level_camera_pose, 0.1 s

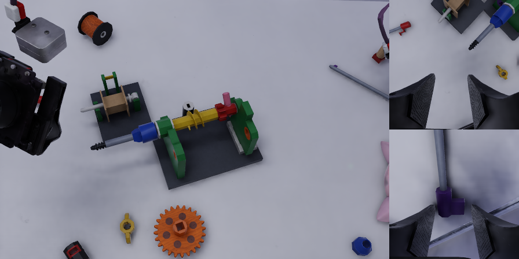R 503 691 437, -19 97 15, 60 0 80, 50. L -194 503 275, 29 77 57, 89 0 -46, 46. Camera 706, 5 88 47, 100 -5 0
R626673359481597515560500580050 L451626319529577557589500454046

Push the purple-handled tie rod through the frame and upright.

R625673359480597514560501580050
